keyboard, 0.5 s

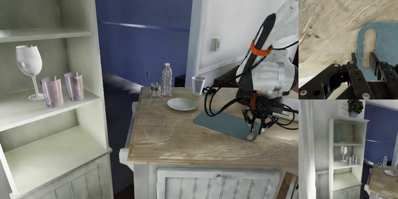R 458 466 732, 2 100 2, -80 0 59, 28. Camera 496, 0 40 92, 100 0 0

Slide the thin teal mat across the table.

> s1 x1
